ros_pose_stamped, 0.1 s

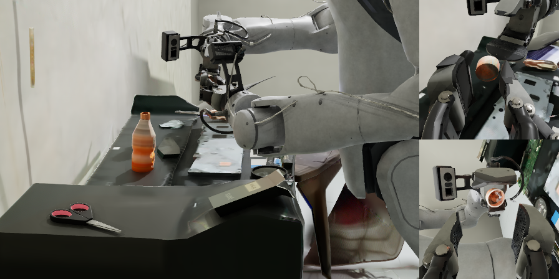R 341 -74 238, -2 99 -15, 10 -14 -99, 54. L 328 -19 219, 51 -84 16, -85 -52 0, 24. Camera 165 1321 511, 12 -95 -30, -99 -12 0
right_pose: {position: {x: 0.3407, y: -0.0740, z: 0.2385}, orientation: {x: -0.756, y: -0.043, z: -0.023, w: 0.653}}
right_gripper: {position: 0.0536}
left_pose: {position: {x: 0.3277, y: -0.0190, z: 0.2194}, orientation: {x: 0.567, y: -0.317, z: 0.662, w: 0.373}}
left_gripper: {position: 0.0240}

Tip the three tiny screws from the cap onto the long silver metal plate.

right_pose: {position: {x: 0.3381, y: -0.1072, z: 0.2375}, orientation: {x: -0.762, y: -0.054, z: -0.042, w: 0.644}}
right_gripper: {position: 0.0546}
left_pose: {position: {x: 0.3195, y: -0.0189, z: 0.1976}, orientation: {x: 0.584, y: -0.330, z: 0.644, w: 0.367}}
left_gripper: {position: 0.0130}
